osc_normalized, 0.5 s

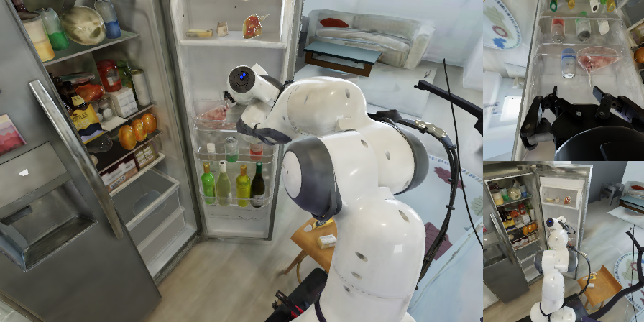R 695 -395 1276, 56 -58 -58, 71 70 -1, 87. Camera 33 238 1756, 55 -51 -66, -68 -74 0

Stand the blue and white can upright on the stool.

[0.017, -0.010, -0.093, 0.018, 0.011, 0.008, -1.00]
